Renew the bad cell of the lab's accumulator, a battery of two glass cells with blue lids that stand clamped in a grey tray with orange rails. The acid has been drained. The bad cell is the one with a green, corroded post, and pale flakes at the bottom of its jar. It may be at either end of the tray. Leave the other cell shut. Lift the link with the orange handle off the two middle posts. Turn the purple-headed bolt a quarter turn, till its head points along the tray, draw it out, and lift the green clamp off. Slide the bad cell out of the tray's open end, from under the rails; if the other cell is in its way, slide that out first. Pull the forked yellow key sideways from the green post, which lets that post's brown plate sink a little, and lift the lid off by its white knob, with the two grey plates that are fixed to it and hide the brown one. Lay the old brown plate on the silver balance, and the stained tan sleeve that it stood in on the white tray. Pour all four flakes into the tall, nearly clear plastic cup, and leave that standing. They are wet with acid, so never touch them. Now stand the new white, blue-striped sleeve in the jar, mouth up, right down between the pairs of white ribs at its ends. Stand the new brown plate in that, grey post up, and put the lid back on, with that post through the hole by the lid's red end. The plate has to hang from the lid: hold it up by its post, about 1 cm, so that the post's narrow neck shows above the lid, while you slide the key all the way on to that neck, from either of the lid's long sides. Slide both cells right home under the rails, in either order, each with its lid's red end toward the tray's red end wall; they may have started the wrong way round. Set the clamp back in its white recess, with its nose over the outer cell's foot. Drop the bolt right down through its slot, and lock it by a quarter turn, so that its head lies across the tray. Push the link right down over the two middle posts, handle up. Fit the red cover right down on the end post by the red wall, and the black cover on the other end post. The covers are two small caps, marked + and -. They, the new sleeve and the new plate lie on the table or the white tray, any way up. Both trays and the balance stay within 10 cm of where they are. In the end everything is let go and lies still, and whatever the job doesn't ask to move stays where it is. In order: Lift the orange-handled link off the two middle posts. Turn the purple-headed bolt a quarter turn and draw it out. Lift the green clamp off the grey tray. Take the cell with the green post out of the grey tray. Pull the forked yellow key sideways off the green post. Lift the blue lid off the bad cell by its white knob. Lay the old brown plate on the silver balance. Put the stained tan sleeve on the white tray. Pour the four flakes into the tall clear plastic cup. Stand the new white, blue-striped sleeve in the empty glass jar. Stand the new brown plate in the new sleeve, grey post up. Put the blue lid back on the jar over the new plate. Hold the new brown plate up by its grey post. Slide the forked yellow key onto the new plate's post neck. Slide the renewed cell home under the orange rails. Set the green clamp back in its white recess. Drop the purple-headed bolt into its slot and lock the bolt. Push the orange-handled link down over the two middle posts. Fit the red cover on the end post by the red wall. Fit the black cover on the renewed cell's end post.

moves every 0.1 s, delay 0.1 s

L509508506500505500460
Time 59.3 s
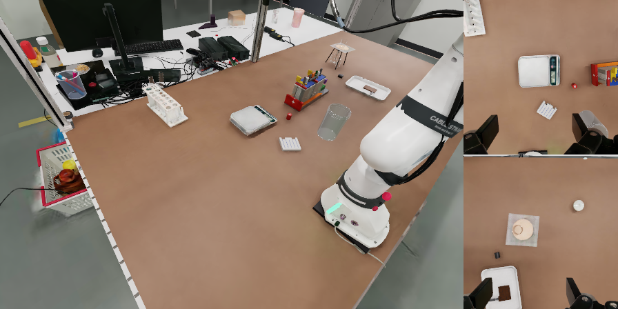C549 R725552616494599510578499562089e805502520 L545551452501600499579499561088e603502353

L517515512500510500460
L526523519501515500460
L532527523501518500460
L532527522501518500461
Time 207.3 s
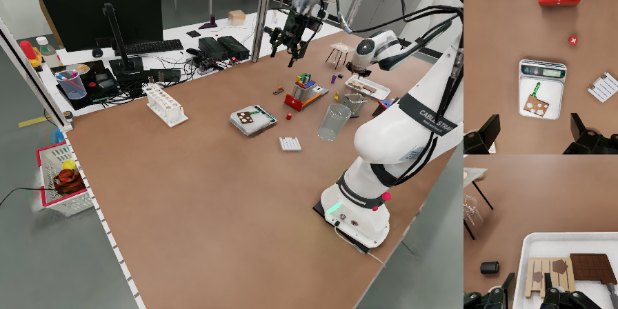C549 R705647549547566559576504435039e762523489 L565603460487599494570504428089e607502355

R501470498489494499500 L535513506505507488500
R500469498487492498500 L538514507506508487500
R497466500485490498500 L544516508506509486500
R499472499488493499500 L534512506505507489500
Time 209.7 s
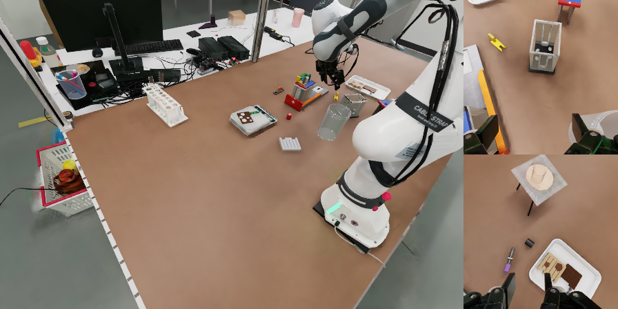C549 R687598555524592530597477493039e783507505 L630627467551586510535490407089e611504362

R499488498497497501500 L528518512508503491500
R502494497 L531518514509503491500
R504497496 L537519515510503489500
R504498496 L528517513508502492500
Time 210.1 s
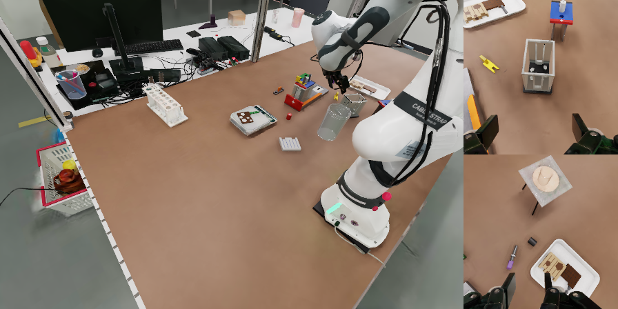C549 R685595556522593528597477497039e784507506 L643632468562578512528493404089e611505367

R504498496 L527520513507502493500
R504498496 L525519515507501494500
R504498497 L525518516507501494500
R504498497 L523517517507500495500
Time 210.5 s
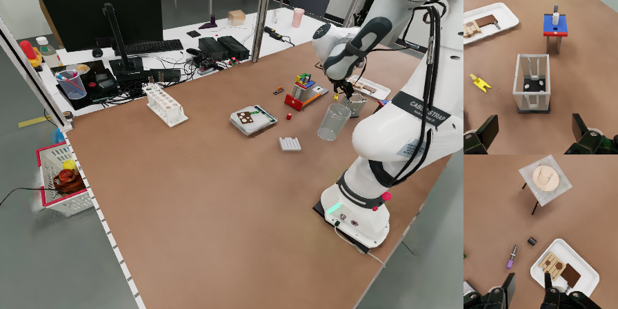C549 R685595555523593528597477497039e784507506 L652636468568572513524495403089e612507372

R503498498 L515514517505499496500
R503498499 L511513517504499497500
R503499499 L508512517504498498500
R503499499 L508511517504498498500
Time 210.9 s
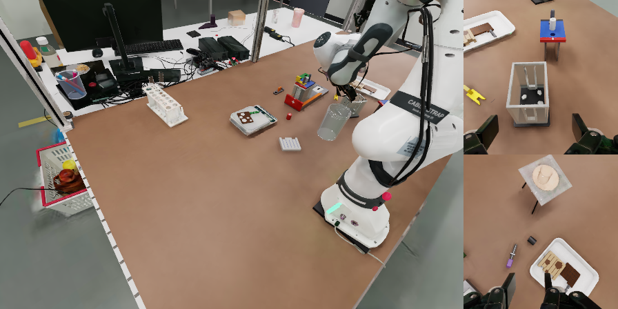C549 R685595555523593528597477497039e784507506 L657640469571570514522497402089e612509375

R503500499 L508510516504498499500
R503500498 L507510516503498499500
R503500498 L507510516503497499500
R503500498 L506510516503497499500
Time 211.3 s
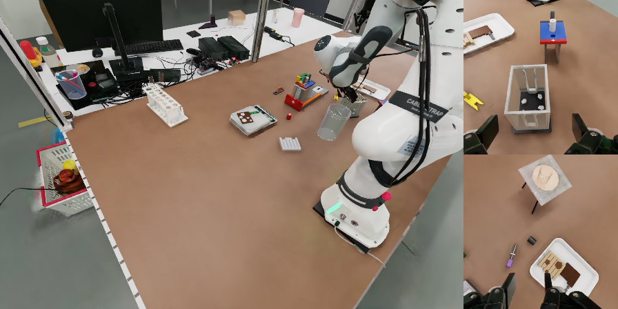C549 R685595555523593528597477497039e784507506 L660641469572568514521498402089e613510378

R503500499 L505510515503497499500
R503500499 L502508514503497500500
R503500499 L500506513503497500500
R503500499 L499504513502497500500
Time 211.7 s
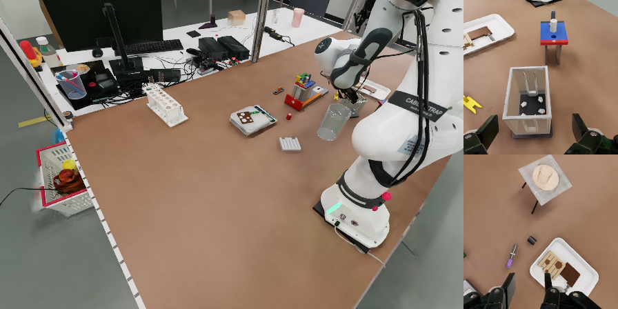C549 R685594555523593528597477497039e784507506 L661643470572568514521498402089e613511379

R503500499 L499503513502497500500
R502500499 L498504513502497500500
R502500499 L498504512502497500500
R502501499 L498504512502497500500
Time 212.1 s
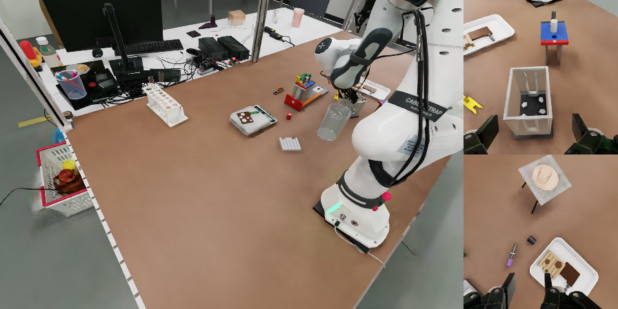C549 R686594555522594527597477497039e784506506 L661643470572568514521498402089e613511379

R502501499 L498504512502497500500
R502502500 L498504512502497500500
R502502500 L498504512502497500500
R502502500 L499504510
L500503507
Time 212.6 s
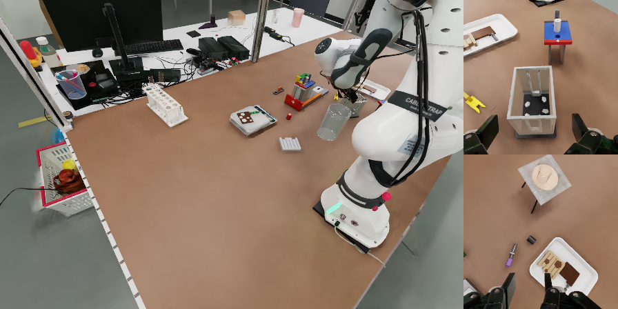C549 R686594555523594527597477497039e785506506 L661643472571568517523499403089e613512380

L500502504
L499500502
hold
L498498500
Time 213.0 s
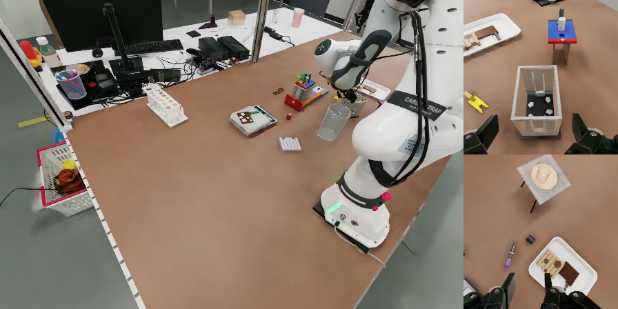C549 R686594555523594527597477497039e785506506 L661644473571568517524500403089e613512381

L498498499
L498498499
L499499499
R498500501 L499499498
R498500501 L500499498
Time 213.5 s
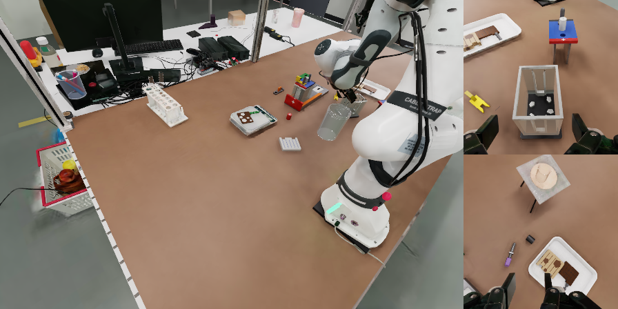C549 R687594554523594527597477497039e785506506 L661644473571568518524500403089e613513381

R498500501 L500499498
R498500501 L499499498
R498500501 L499499498
R498500501 L499499498
R498500501 L501504502
R498500501 L503509506
L508516507
L512521508
L514522506
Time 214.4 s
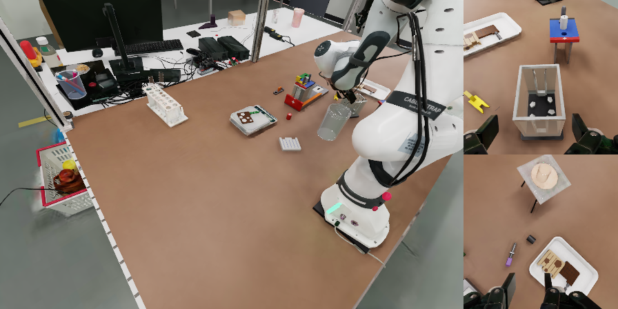C549 R686594554522594527597478497039e785506506 L662646474571568518524500403089e613514383

L514522505
L513517503
L512513503
L510508502
